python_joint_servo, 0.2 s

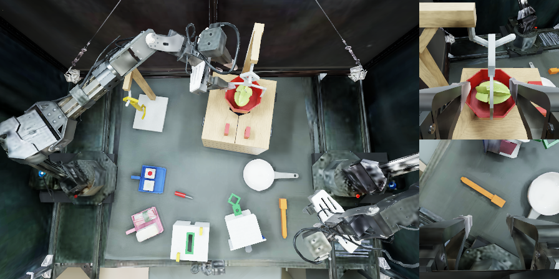R joints 30 -38 40 1 71 -1, -114 -280 212, -14 22 -97, 85 53 -1, 42. L joints 41 18 -23 -48 59 61, 259 -49 340, -13 -84 -52, -99 16 -1, 46. Camera -1 1 881, 17 2 -98, 0 -100 -2
right.servo_j([0.521, -0.665, 0.699, 0.013, 1.244, -0.020])
right.gripper.move(0.042)
left.servo_j([0.709, 0.310, -0.403, -0.838, 1.028, 1.056])
left.gripper.move(0.046)

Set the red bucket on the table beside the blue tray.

left.servo_j([0.676, 0.346, -0.473, -0.839, 0.997, 1.059])
left.gripper.move(0.040)
